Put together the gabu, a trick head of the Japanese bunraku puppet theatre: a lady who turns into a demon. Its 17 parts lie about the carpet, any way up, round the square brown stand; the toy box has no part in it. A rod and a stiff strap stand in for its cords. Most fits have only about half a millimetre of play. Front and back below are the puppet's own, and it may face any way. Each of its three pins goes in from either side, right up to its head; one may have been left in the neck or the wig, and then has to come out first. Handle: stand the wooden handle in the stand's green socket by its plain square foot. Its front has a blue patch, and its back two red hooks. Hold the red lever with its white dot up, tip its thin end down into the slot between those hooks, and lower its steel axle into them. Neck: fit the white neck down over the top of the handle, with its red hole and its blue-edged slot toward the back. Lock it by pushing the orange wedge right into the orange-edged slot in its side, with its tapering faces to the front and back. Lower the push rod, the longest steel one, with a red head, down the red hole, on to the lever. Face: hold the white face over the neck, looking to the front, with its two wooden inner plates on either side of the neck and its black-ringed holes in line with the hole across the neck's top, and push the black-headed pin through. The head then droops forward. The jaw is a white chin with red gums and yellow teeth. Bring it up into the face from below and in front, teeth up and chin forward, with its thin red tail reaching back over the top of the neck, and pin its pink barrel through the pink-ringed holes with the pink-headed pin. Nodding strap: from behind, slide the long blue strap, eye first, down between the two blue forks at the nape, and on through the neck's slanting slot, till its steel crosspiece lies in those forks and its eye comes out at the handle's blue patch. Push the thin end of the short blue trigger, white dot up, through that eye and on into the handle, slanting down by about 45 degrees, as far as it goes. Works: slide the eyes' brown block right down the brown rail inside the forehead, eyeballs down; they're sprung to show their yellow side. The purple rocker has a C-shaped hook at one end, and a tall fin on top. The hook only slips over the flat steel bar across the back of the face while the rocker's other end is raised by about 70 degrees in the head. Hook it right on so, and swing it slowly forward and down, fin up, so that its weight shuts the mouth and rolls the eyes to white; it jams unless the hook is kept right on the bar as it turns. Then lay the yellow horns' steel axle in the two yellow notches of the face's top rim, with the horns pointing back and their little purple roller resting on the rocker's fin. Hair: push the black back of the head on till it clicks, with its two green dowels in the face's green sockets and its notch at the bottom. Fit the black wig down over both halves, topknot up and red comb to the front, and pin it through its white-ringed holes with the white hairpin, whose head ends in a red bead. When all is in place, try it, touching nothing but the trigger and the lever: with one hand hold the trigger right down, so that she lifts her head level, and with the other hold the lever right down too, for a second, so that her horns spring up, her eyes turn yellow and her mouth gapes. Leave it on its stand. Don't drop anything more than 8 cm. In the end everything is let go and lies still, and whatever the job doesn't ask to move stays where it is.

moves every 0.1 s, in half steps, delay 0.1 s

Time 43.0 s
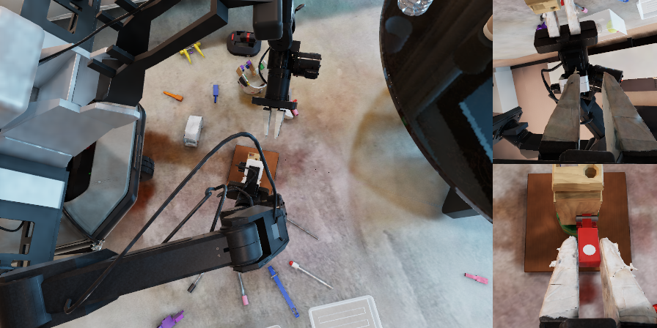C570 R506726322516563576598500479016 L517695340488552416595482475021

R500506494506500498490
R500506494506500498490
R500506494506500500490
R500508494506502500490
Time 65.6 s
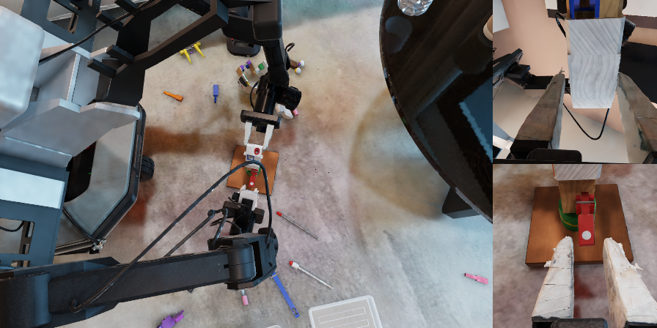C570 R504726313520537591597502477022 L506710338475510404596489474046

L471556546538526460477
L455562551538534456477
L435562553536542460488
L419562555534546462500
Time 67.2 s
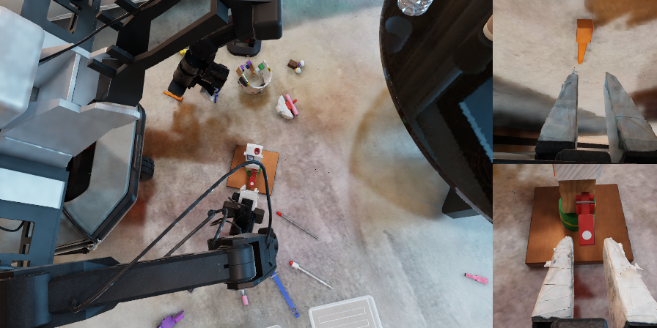C570 R504726313520537591597502477022 L442729397460590516461499408024

L478538512
L486526508
L494516504
L500510504
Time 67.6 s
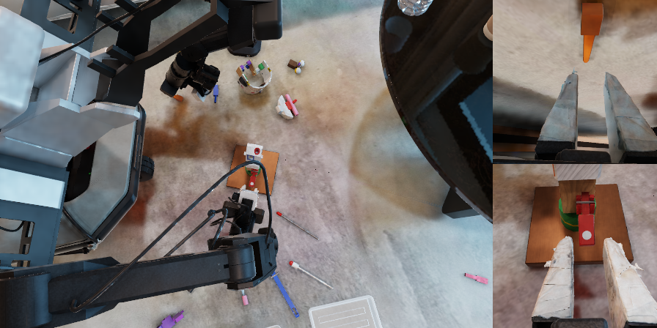C570 R504726313520537591597502477022 L438735399460590517461499408024

L502506502
hold
hold
hold
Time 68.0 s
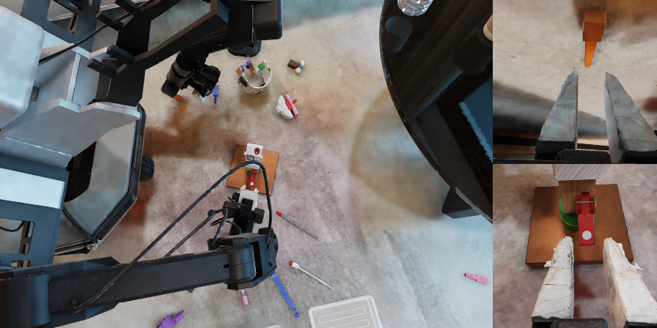C570 R504726313520537591597502477022 L439736399460590517461500408024

hold
L514500492498502498506
L530498484494502494506
L542496480492502492500
L552496475492502490500
L540496480494500492500
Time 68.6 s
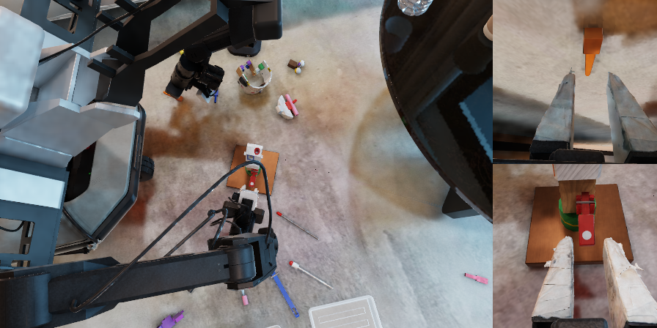C570 R504726313520537591597502477022 L445736397464592514460498408029

L528498484496500494500
L514498490
L508498490
L504498494
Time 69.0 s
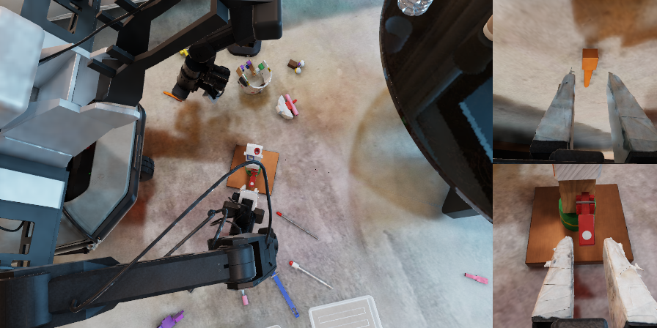C570 R504726313520537591597502477022 L449736395466593513460498408029

L504498494
L502498496
L502498496
L502498496
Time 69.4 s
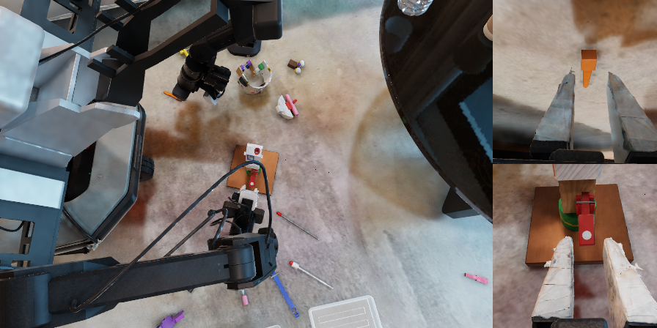C570 R504726313520537591597502477022 L449735395466593512460498409029

L502498496
hold
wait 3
L494514504
L490528508
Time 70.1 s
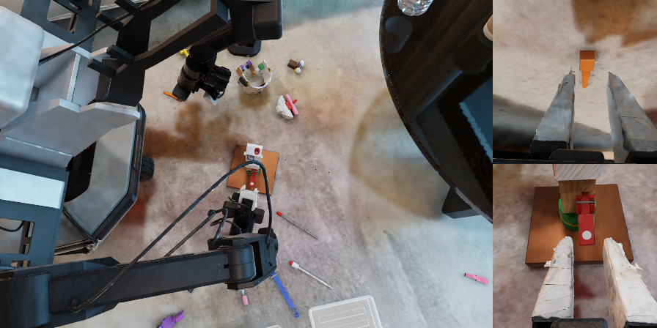C570 R504726313520537591597502477022 L450736394467594512459497409029

L484540510
L480544512
L486534508
L492524506
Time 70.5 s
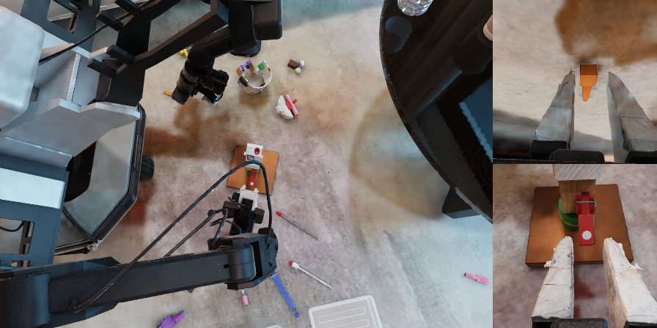C570 R504726313520537591597502477022 L446743395466593512459497409029

L496514504
L500510506
L500506504500498498471
L500504504500498498471
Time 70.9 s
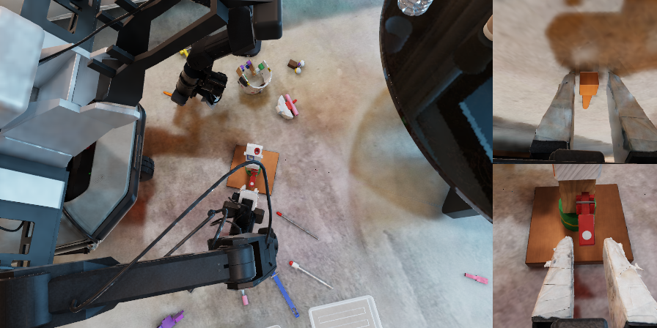C570 R504726313520537591597502477022 L447745395467594512459498409016

L498502504500498500485
L498502504500498500486
L498502504500500500486
L498502502
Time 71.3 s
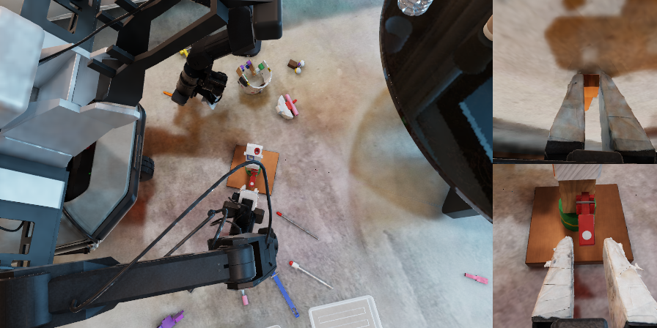C570 R504726313520537591597502477022 L446745395467594512460497409015

L498502502
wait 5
L500484500
L500468498
L510456484500482500490
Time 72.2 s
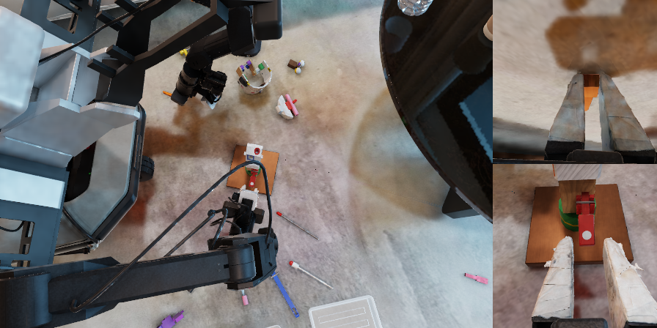C570 R504726313520537591597502477022 L445743396467594512460497409015

L524454470500464496490
L539468454496448492490
L543480446496438492490
L545486445498434494490
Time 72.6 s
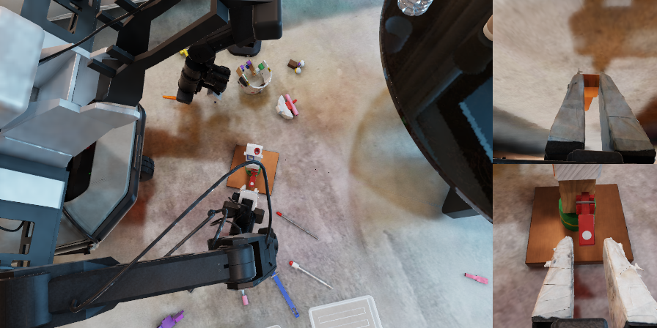C570 R504726313520537591597502477022 L451737389468595500497499400015

L547488443496434496490
L551488443496434496490
L551486443496434498490
L549482443492434500490
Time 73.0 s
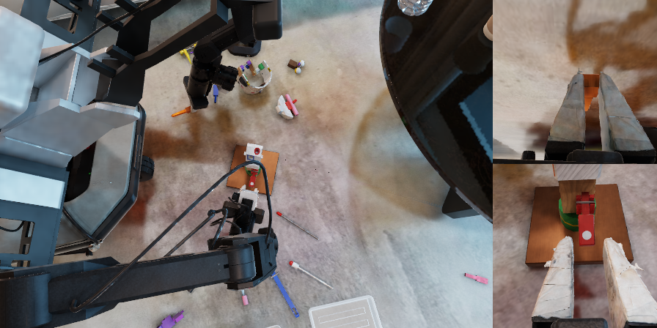C570 R504726313520537591597502477022 L460736379473595485548499412015

L549482443492434500490
L549484445492436502490
L549484443490438504490
L538510460492454502490
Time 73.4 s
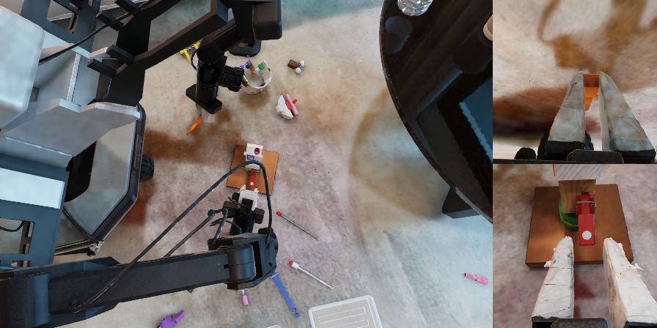C570 R504726313520537591597502477022 L468734370482594470584499446015

L526534472494470500490
L508546484498486502490
L498544494
L502532498
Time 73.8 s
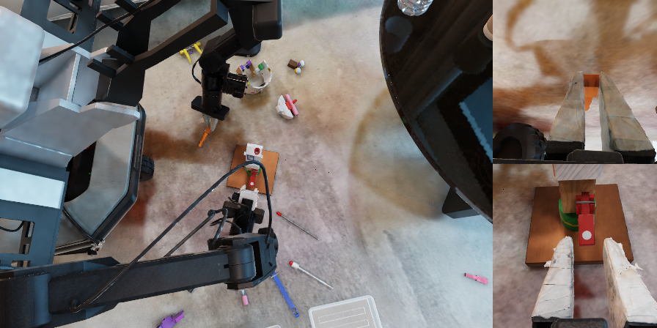C570 R504726313520537591597502477022 L472740366487593466591498458015

L504522498
L502512496
L502506496
L502500496
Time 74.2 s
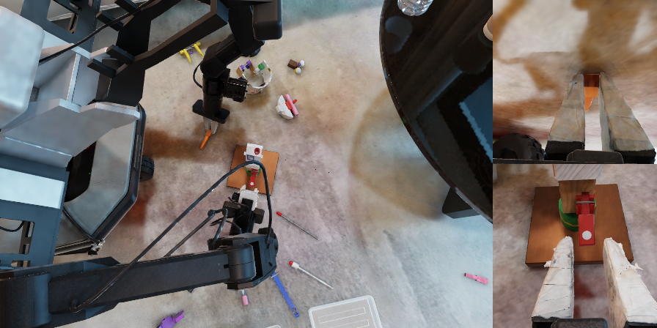C570 R504726313520537591597502477022 L472745366486593465591498459015

hold
hold
hold
L500498498500500500514
L502498498500500500510
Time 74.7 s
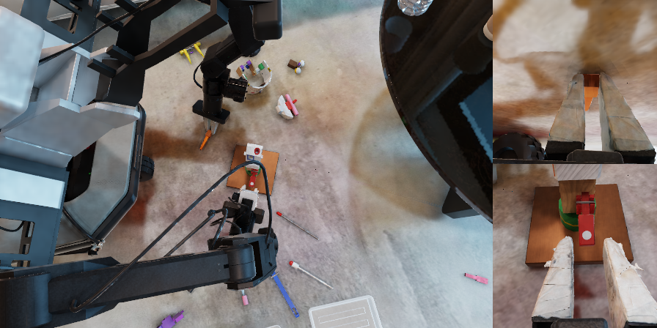C570 R504726313520537591597502477022 L472745366486593465591498459017

L500498498500500500507
hold
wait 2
L504486504
L506474508
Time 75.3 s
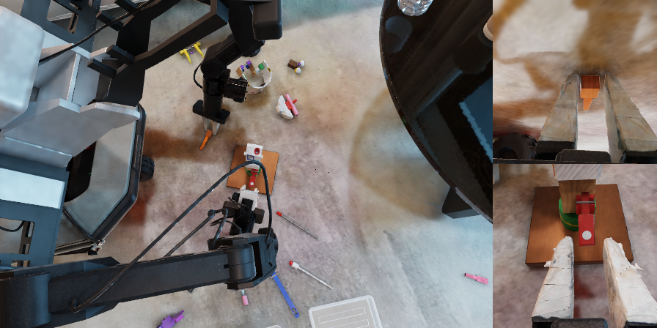C570 R504726313520537591597502477022 L472744366486593465591498459024

L508462512
L508456516
L506464514
L504476512
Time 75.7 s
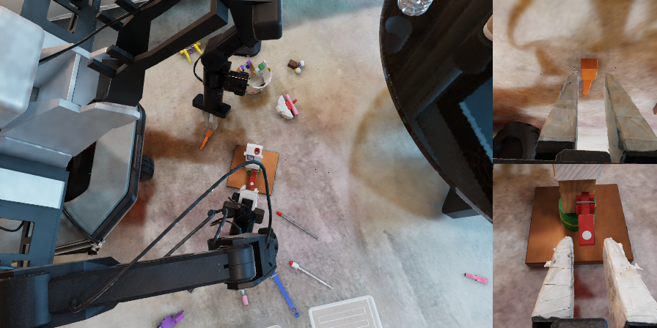C570 R504726313520537591597502477022 L473737368486593465591498459024

L502486506
L500490504
L500494502
L502498502
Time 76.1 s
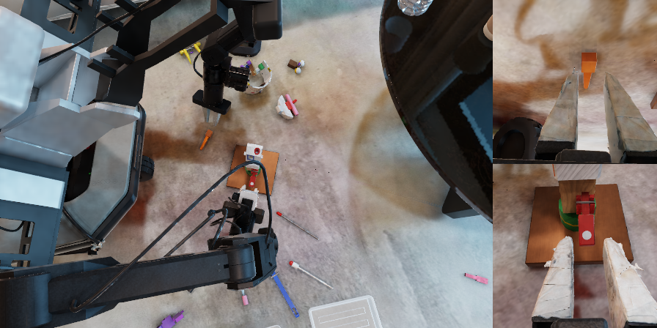C570 R504726313520537591597502477022 L473735369486593466591498459024

hold
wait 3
L502500500500508496500
L502500498500516494500
L500498496498532488500
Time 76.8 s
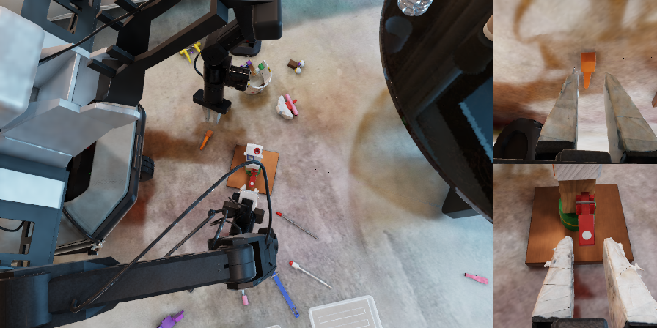C570 R504726313520537591597502477022 L474735369486593466588496454024

L498496496498546484500
L498496494498556480500
L498494492496564478500
L498494492496564478500
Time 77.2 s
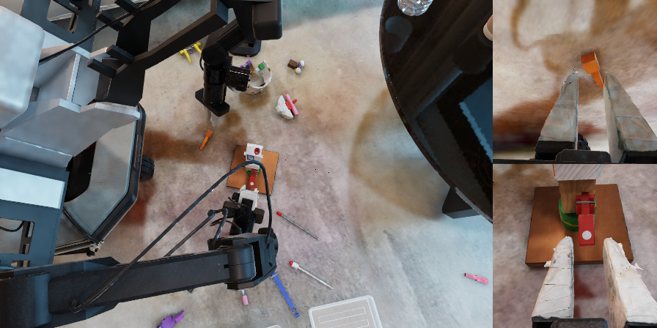C570 R504726313520537591597502477022 L473735369487594469560482422024

L498492492498564478500
L498492492498564478500
L498492490496564480500
L498492492496564480506
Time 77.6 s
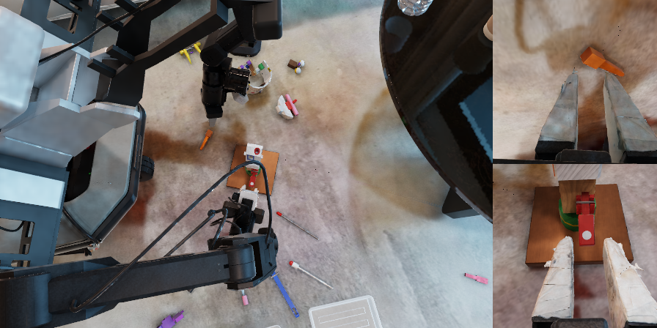C570 R504726313520537591597502477022 L473734368488595472513474404024

L498492492496566480506
L498492492496566480500
L498492492496564480500
L498490492498564480500
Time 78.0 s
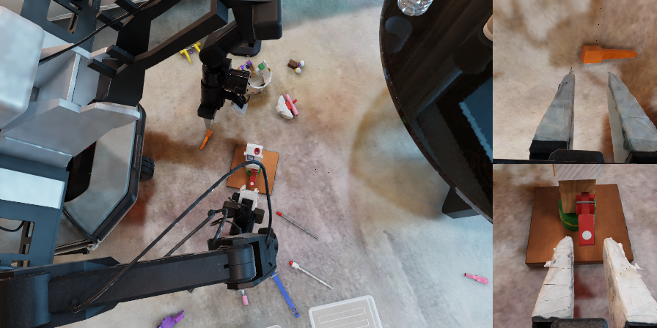C570 R504726313520537591597502477022 L473732367490596475461473412029

L498490492498566482500
L498490492496566482500
L500490494496564482500
L496490496498564482500
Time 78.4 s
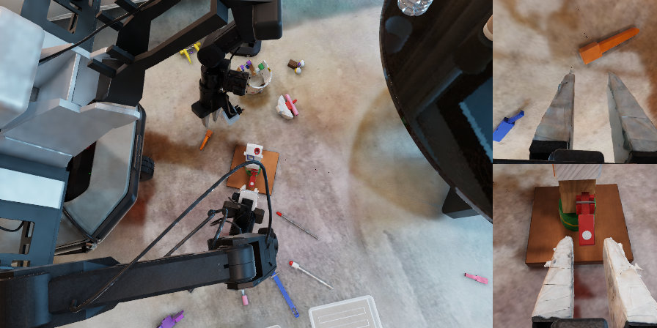C570 R504726313520537591597502477022 L473731367492597477420480443029

L498488494498566482500
L498488494498566484500
L498488494498566484500
L498488496498566484500
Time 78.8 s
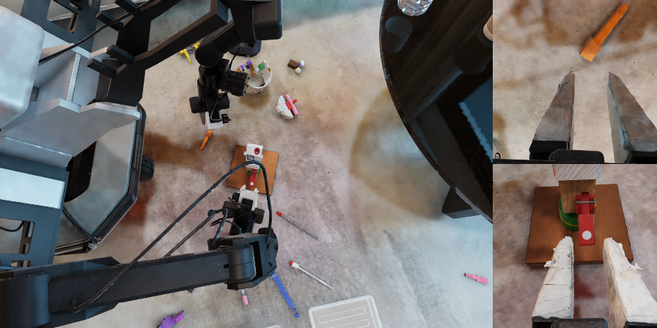C570 R504726313520537591597502477022 L473729367494597478401491490029

L496488496496566484500
L496492498498560488500
L494494498498556490500
L496516492498534494500
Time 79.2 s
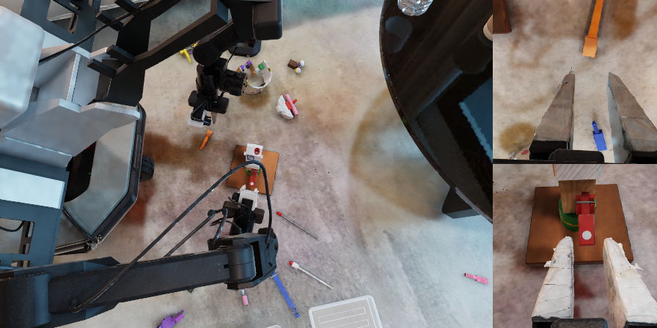C570 R504726313520537591597502477022 L472727367494598479407502536029

L496538490500510498500
L494540490
L494528494
L498516496
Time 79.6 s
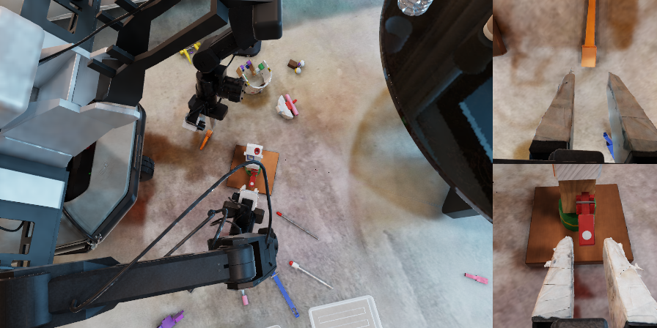C570 R504726313520537591597502477022 L471733365494598479409503540029

L502512498
L500506500
L498504500
hold
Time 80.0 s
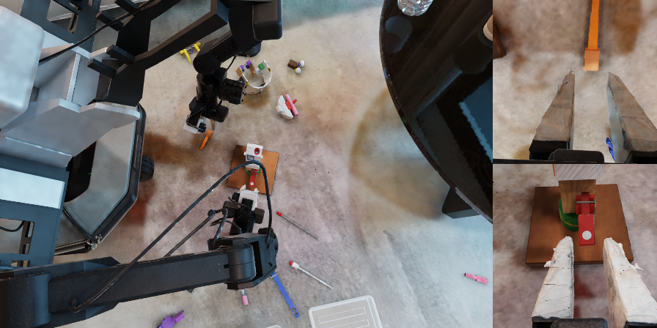C570 R504726313520537591597502477022 L472734365495598479408504540029

hold
L498514498500502498500
L496528496
L494540496
L494544494
L496536494
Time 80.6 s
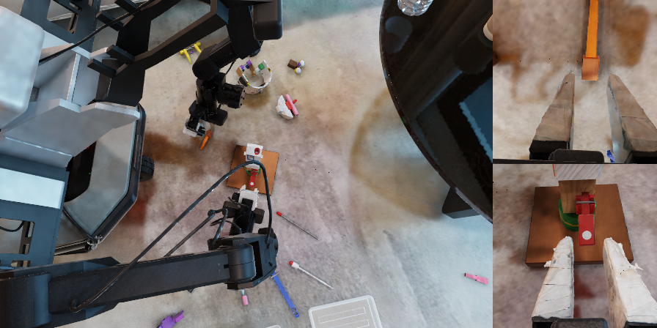C570 R504726313520537591597502477022 L472741364496598479409505541029

L496524496
L498514498
L500510498
L500506498500500500471
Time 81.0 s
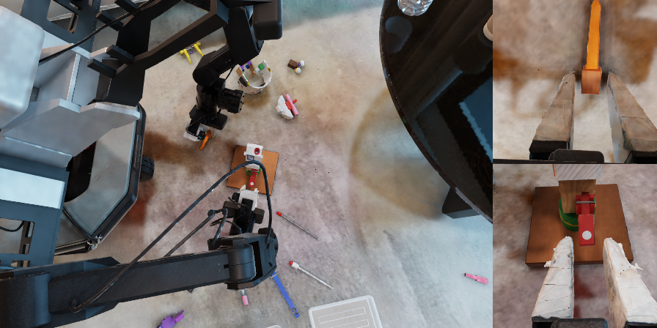C570 R504726313520537591597502477022 L471744364496598479409505541029

L498502500500500500471
L500500500500500500485
L498500500500500500486
L500500500500500500486
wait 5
L500482500
L500464498
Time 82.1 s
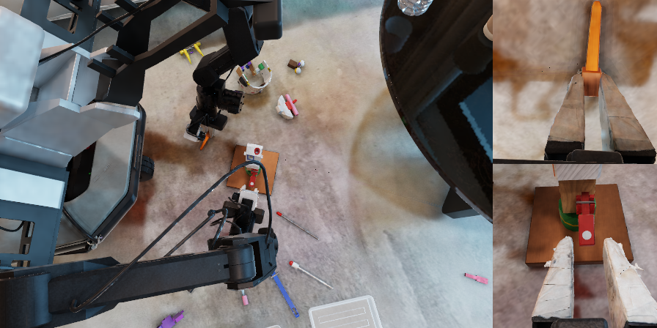C570 R504726313520537591597502477022 L471744364495598479409504541015

L502448476500482502490
L505438452498462502490
L509440434496446502490
L511448430496436502490
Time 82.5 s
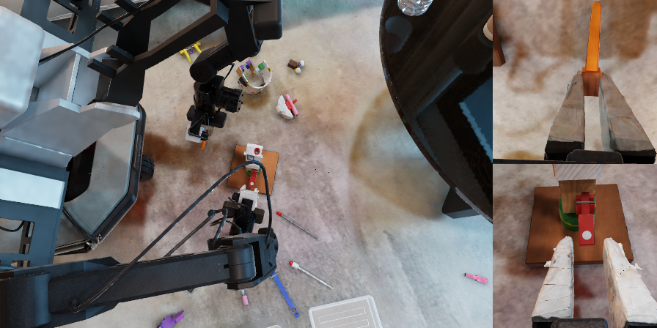C570 R504726313520537591597502477022 L471734357498598479401501515015

L519456432496432500490
L521458436496432500490
L523462442496432498490
L523462446496432498490
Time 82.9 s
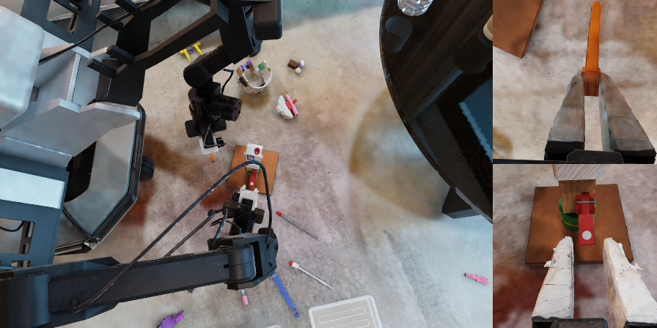C570 R504726313520537591597502477022 L475726346508598480407500463015

L521466452494432498490
L521468454494432498490
L514474462494432500490
L508476464494432500490
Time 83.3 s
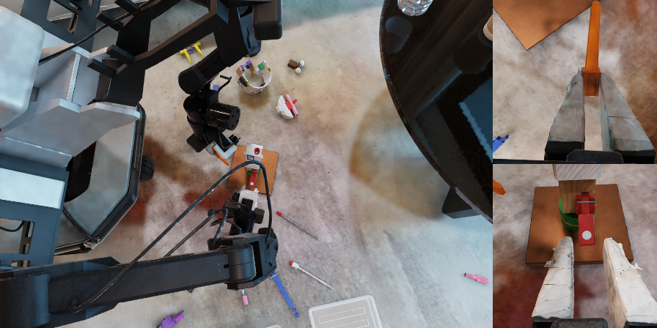C570 R504726313520537591597502477022 L479721338518597485439498421015

L500482472496438500490
L498486472496444500490
L502494478496456502490
L510498482498470500490
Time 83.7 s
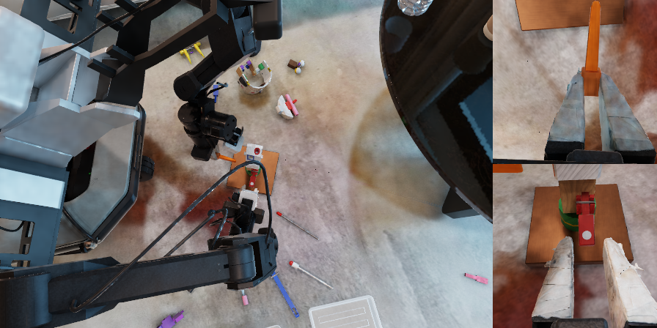C570 R504726313520537591597502477022 L480718334522597491478496403015

L520498490500484498490
L524498492
L518498494
L514498496
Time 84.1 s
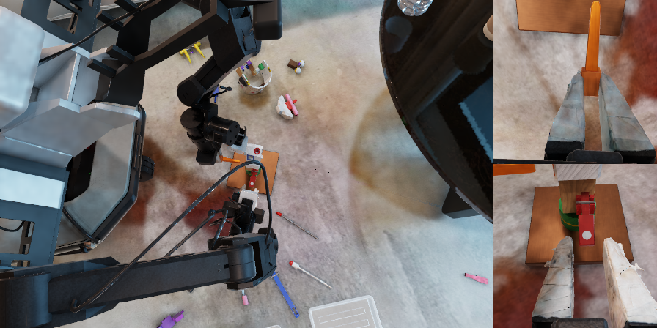C570 R504726313520537591597502477022 L483718333523597492484496401015

L508498500
L506498500
L504498500
hold
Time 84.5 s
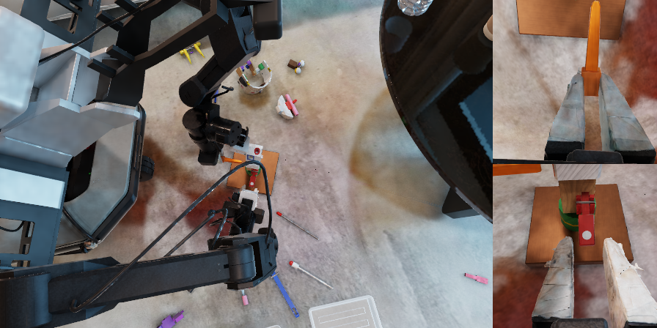C570 R504726313520537591597502477022 L483718333523597493484496401015

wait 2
L508498498
L510498496500502498490
L510500498
L508500500
L506500498
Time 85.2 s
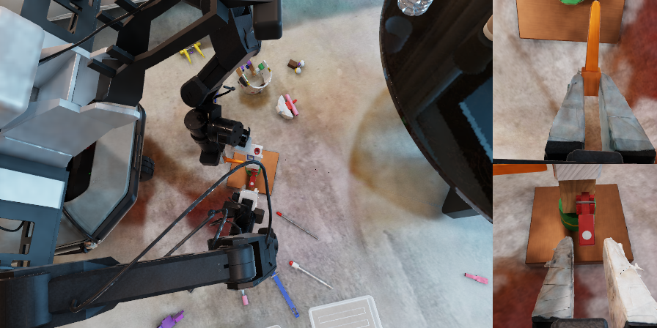C570 R504726313520537591597502477022 L485718332524597493484496401015

L504500498
hold
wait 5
L502500498
L504500498
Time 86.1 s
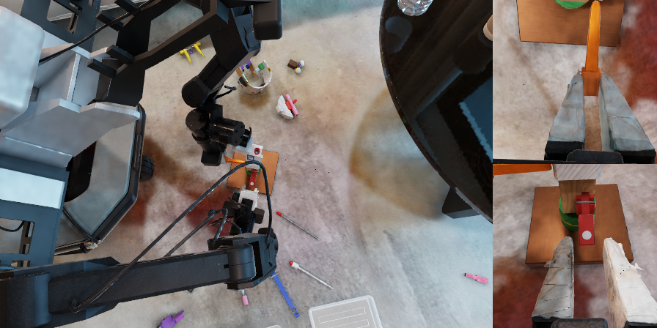C570 R504726313520537591597502477022 L486718332524597493484496401015

L504498498
L504500500
L504500500
L506498500
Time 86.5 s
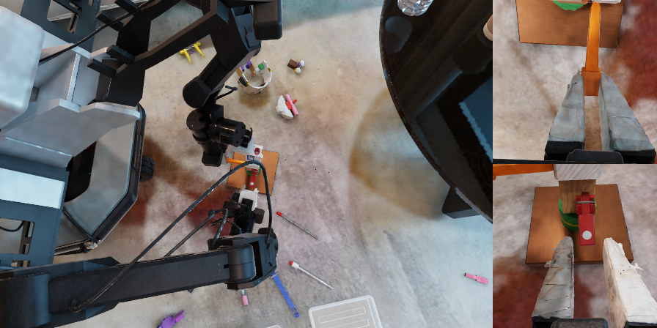C570 R504726313520537591597502477022 L486718332524597492484496401015

L510500500
L514500498
L512500498
L510500500
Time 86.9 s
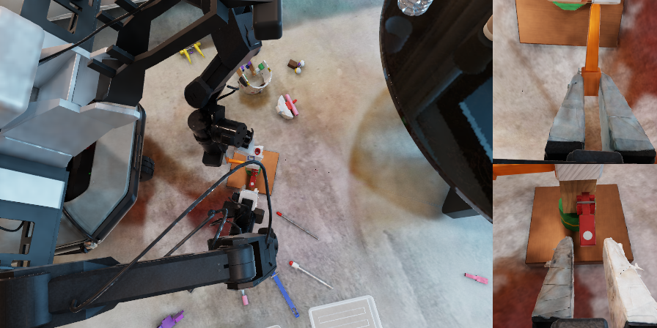C570 R504726313520537591597502477022 L486718332522597493483497402015

L510500500
L510500500
L510500500
L510498500
L508498500
L508500500
L506500500
L506498500
L506498500
L506498500
L506498500
L506498500
L506498500
L506498500
L500498498500500502490
L492498498500500504490
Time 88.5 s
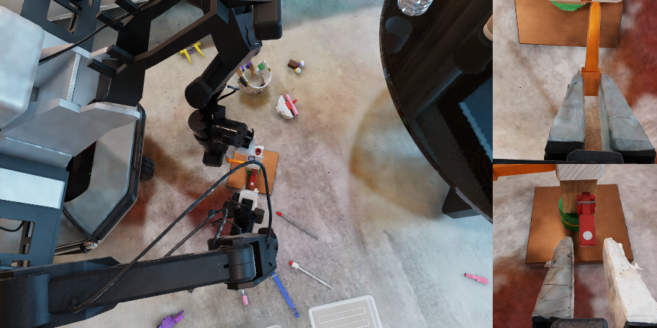C570 R504726313520537591597502477022 L486718332522597493483496402015

L494498500
L494496500
L492496500502500502490
L492496500
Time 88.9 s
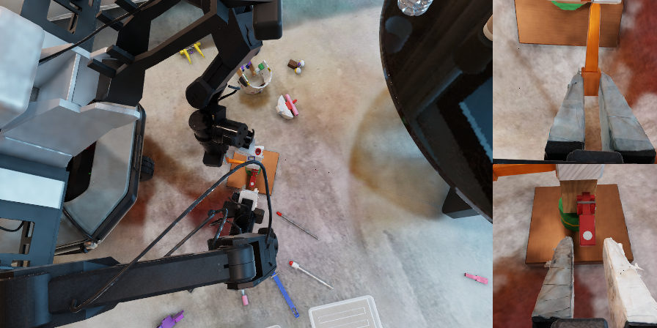C570 R504726313520537591597502477022 L486718332522597493483496401015

L492496498500500504490
L492496498
L492496498
L490498500
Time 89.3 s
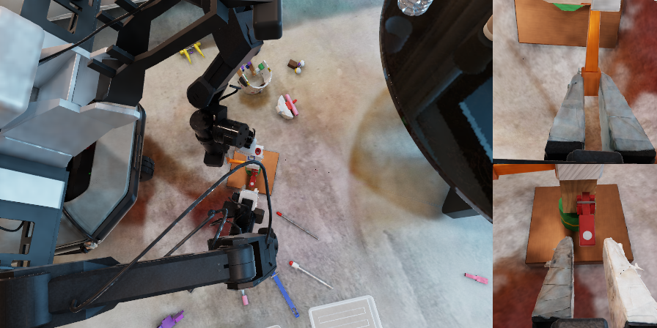C570 R504726313520537591597502477022 L487718331522597492485496401015

L486502500
L488502502
L490502500
L492502500
